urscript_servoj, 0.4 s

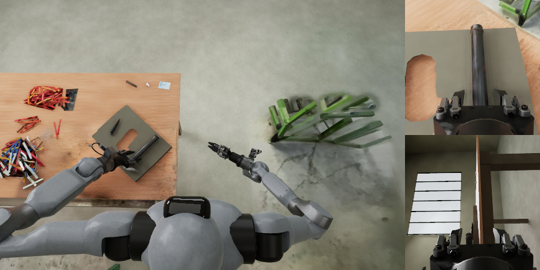R joints -50 44 -24 80 115 -26 -42, 434 -54 10, 48 88 0, 0 0 -100, 55. L joints 37 10 33 -117 -64 15 12, 363 326 37, 43 -38 -82, -67 -74 -1, 54. Camera 28 -38 1190, 37 2 -93, 1 -100 -2
servoj([-0.8648, 0.7707, -0.4165, 1.4040, 2.0091, -0.4532, -0.7371]) # right
rq_move(98) # right
servoj([0.6412, 0.1673, 0.5839, -2.0449, -1.1117, 0.2543, 0.2023]) # left
rq_move(103) # left

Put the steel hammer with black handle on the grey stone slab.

rq_move(95) # right
servoj([0.6025, 0.2751, 0.5494, -2.1044, -1.1703, 0.2812, 0.2631]) # left
rq_move(101) # left
